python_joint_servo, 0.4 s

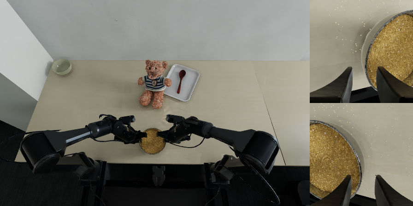R joints 52 84 -37 25 35 30, 135 -66 87, -3 33 -94, -1 -94 -33, 29. L joints -45 80 -31 -26 34 -24, 130 90 87, -2 -34 -94, 1 -94 34, 29. Camera -96 -18 920, 47 2 -88, 2 -100 -2
right.servo_j([0.914, 1.462, -0.638, 0.435, 0.602, 0.524])
right.gripper.move(0.029)
left.servo_j([-0.778, 1.399, -0.545, -0.462, 0.601, -0.422])
left.gripper.move(0.029)

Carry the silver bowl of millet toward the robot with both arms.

right.servo_j([0.859, 1.327, -0.712, 0.359, 0.799, 0.584])
right.gripper.move(0.030)
left.servo_j([-0.708, 1.256, -0.619, -0.374, 0.811, -0.489])
